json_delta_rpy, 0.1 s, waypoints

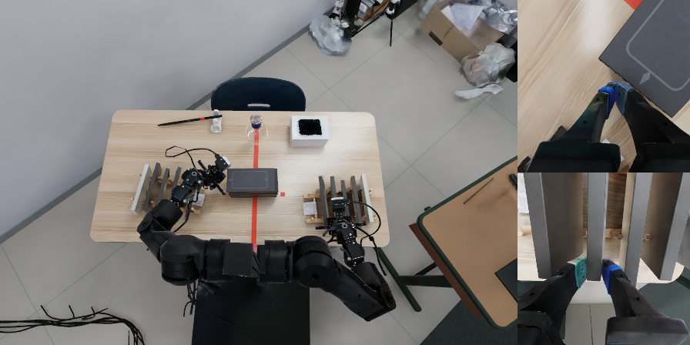R 160 -315 102, 33 -14 -93, 7 -98 18, 14. L 339 120 86, 34 -40 -85, -78 -63 -2, 0. Camera -37 -37 1210, 33 1 -94, 1 -100 -1

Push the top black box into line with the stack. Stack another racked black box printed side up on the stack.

{"right": {"position": {"x": 9.4, "y": 3.9, "z": 23.6}, "rotation": {"roll": -0.3, "pitch": 0.3, "yaw": 0.0}, "grip": 0.00}, "left": {"position": {"x": -3.7, "y": -8.3, "z": -1.9}, "rotation": {"roll": -0.8, "pitch": 0.5, "yaw": -0.2}, "grip": 0.01}}
